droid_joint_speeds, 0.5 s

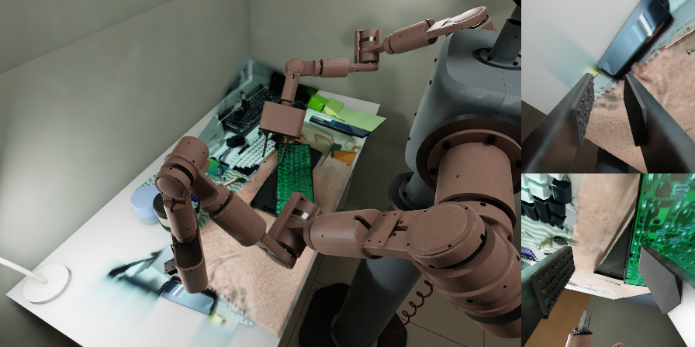R joints -36 66 36 -64 89 75 94, 483 -130 71, -4 63 -77, -94 -29 -18, 60. L joints -129 -107 85 -103 26 139 -29, 427 414 127, 0 1 -100, 67 -74 0, 26. Camera 137 677 822, 32 -65 -69, -90 -44 0

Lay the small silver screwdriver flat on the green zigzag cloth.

[-0.03, -0.35, -0.26, 0.10, 0.78, -0.20, 0.96, 0.27, 0.00, 0.00, 0.00, 0.00, 0.00, 0.00, 0.00, 0.71]
